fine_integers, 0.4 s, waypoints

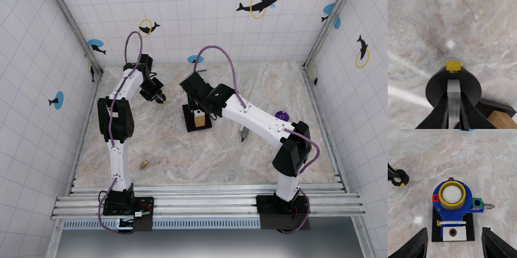R 364 11 248, 70 13 -70, 17 -99 -2, 49. L 497 208 80, 21 -22 -95, 64 -71 30, 10. Camera -174 2 945, 49 4 -87, 0 -100 -4
36442,1138,24822,-28141,-2228,-11814,4904,49719,20845,8035,26643,10191,1674,972

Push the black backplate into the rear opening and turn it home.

36448,1122,24830,-28145,-2229,-11813,4783,55849,16620,8602,24737,2391,5647,268
